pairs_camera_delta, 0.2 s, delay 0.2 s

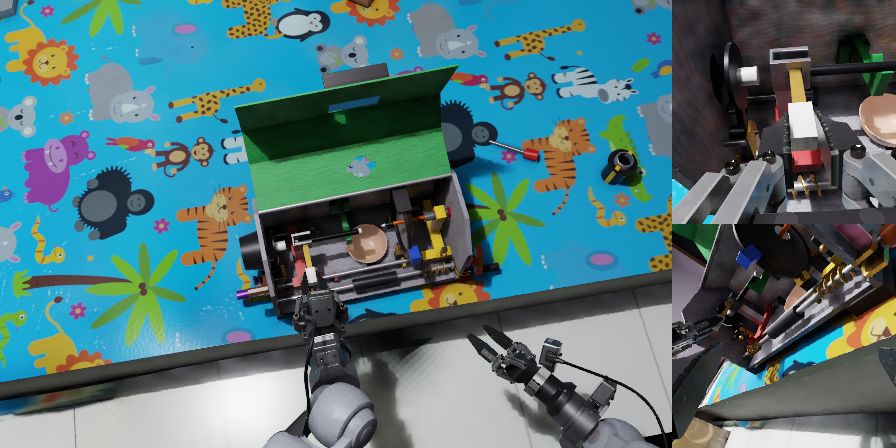R 249 190 1315, -73 -59 33, 44 -5 90, 100. L -43 91 1293, -17 -62 76, 98 -19 7, 16. Camera 1605, 0 -36 -93

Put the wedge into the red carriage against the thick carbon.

R: rotation rx=+0.0 ry=-0.1 rz=+0.1 grip=+1 | L: position x=-4 y=-11 z=+5 rotation rx=-0.1 ry=-0.1 rz=-0.2 grip=-16
